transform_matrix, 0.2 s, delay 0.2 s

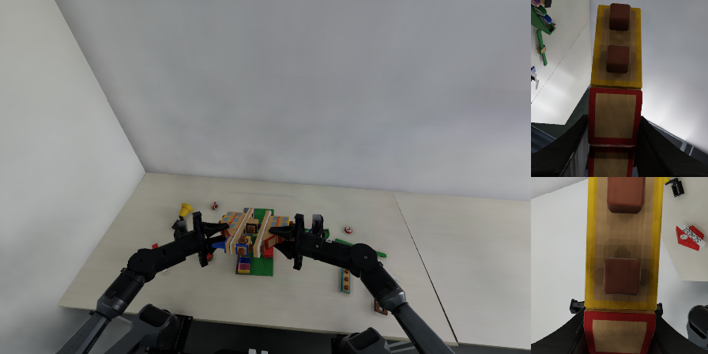R 199 -22 365, 29 92 -25, -44 -10 -89, 31. L 205 123 350, 57 -80 -20, 44 9 89, 31. Camera -93 -7 906, 69 4 -72, 10 -99 3
right matrix: 0.849 -0.439 0.294 0.199 -0.371 -0.099 0.923 -0.022 -0.376 -0.893 -0.247 0.365; gripper: 0.031
left matrix: 0.693 0.440 0.571 0.205 0.599 0.088 -0.796 0.123 -0.401 0.894 -0.203 0.350; gripper: 0.031

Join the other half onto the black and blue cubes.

right matrix: 0.852 -0.432 0.295 0.199 -0.369 -0.096 0.925 -0.022 -0.371 -0.897 -0.241 0.368; gripper: 0.000
left matrix: 0.692 0.441 0.571 0.205 0.599 0.091 -0.796 0.123 -0.403 0.893 -0.201 0.351; gripper: 0.000
